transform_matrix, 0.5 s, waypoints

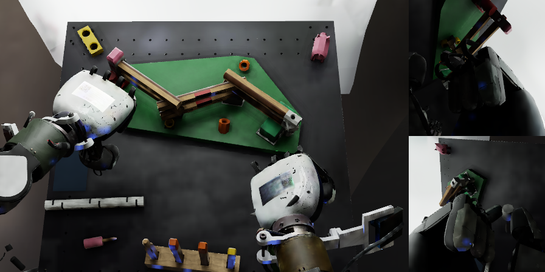R 343 -145 84, 6 16 -98, -98 -18 -9, 13, tips 41 90 64, 42 51 69, 23 74 2, 36 73 -13, 47 71 -29. L 464 120 90, -9 -43 -90, 94 -33 6, 21, tips 35 -95 76, 32 -46 77, 25 -73 17, 41 -70 5, 56 -67 -8. Camera 153 -24 854, 38 1 -93, -4 -100 -3
right matrix: 0.191 -0.980 0.064 0.343 -0.970 -0.179 0.163 -0.145 -0.149 -0.093 -0.984 0.084; gripper: 0.013; thumb: 0.041 0.090 0.064; index: 0.042 0.051 0.069; middle: 0.023 0.074 0.002; ring: 0.036 0.073 -0.013; little: 0.047 0.071 -0.029
left matrix: 0.322 0.942 -0.090 0.464 0.840 -0.329 -0.431 0.120 -0.436 0.064 -0.898 0.090; gripper: 0.021; thumb: 0.035 -0.095 0.076; index: 0.032 -0.046 0.077; middle: 0.025 -0.073 0.017; ring: 0.041 -0.070 0.005; little: 0.056 -0.067 -0.008

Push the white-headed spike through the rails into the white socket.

right matrix: 0.406 -0.898 0.168 0.410 -0.878 -0.434 -0.201 -0.149 0.254 -0.065 -0.965 0.132; gripper: 0.000
left matrix: -0.064 0.997 -0.040 0.338 0.928 0.045 -0.371 0.168 -0.368 -0.061 -0.928 0.040; gripper: 0.028; thumb: 0.035 -0.096 0.076; index: 0.032 -0.046 0.078
